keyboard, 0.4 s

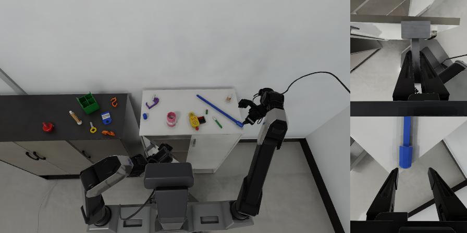R 396 901 522, -21 96 16, 64 1 77, 47. L -45 945 300, 30 87 39, 81 -1 -58, 9. Camera 958, 1 86 52, 100 -1 0

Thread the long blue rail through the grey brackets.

R> x1 L> d8 f6 w6 i1 e1 x9
